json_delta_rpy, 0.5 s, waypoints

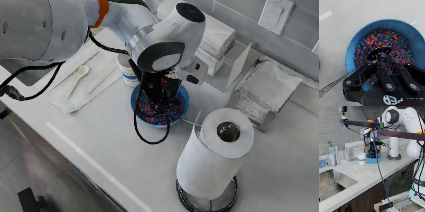R 667 1 42, -20 3 -98, 10 99 0, 23. Camera 417 -410 825, 27 44 -85, 86 -51 1

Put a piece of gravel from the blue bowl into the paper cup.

{"arm": {"position": {"x": 13.4, "y": 1.7, "z": 0.7}, "rotation": {"roll": -0.7, "pitch": -2.7, "yaw": -1.3}}}
